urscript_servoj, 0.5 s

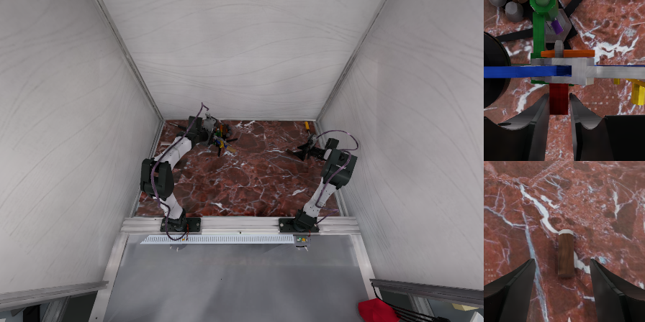R joints -27 118 68 -9 -72 -57, 439 -356 66, 57 78 -26, 80 -59 0, 54. L joints -14 99 77 -23 13 14, 441 176 151, 62 -37 -69, -53 -85 -3, 16. Camera -178 4 964, 51 -1 -86, 0 -100 1
servoj([-0.4773, 2.0615, 1.1924, -0.1534, -1.2643, -0.9870]) # right
rq_move(101) # right
servoj([-0.2429, 1.7341, 1.3425, -0.3943, 0.2191, 0.2486]) # left
rq_move(208) # left

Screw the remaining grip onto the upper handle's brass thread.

servoj([-0.4540, 2.1123, 1.1781, -0.0321, -1.2517, -0.9455]) # right
rq_move(255) # left
